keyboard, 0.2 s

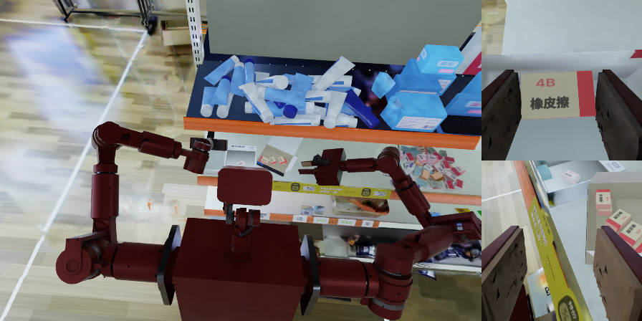R 254 888 562, -80 53 28, 38 10 92, 31. L -103 974 740, 3 77 63, 100 1 -7, 33. Camera 1029, 2 83 55, 100 -2 0

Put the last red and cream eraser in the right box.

R> x2 L> d1 r11 i2 x10
